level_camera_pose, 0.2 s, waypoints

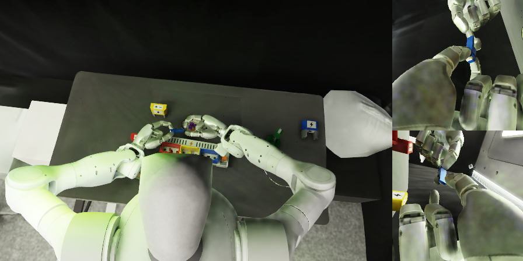R -24 1039 395, -97 10 -23, 17 -45 -88, 24, tips -50 -74 198, -47 -105 197, -29 -73 101, -9 -77 96, 10 -85 87. L -79 1034 388, 98 10 18, -20 42 88, 9, tips -40 88 190, -42 105 191, -23 80 98, -2 81 92, 15 86 84. Camera 1199, 1 94 35, 100 -1 0
R494760349403510477517455412024t500500500i500500500m500500500r500500500l500500500 L480758347598510518480542588009t500500500i500500500m500500500r500500500l500500500

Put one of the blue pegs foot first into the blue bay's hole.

R490759348403513480512456411000t505489494i504511495 L480758347598510518479542588000
